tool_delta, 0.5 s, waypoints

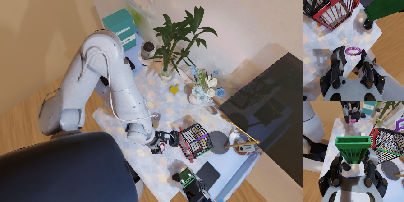R 175 807 -89, -54 30 79, 78 -16 60, 68. L 50 806 54, 42 88 -24, -16 -19 -97, 44. Camera 1020, 0 93 36, 100 0 0

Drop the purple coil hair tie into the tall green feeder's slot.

R500500500500500500484 L585575474486544553489
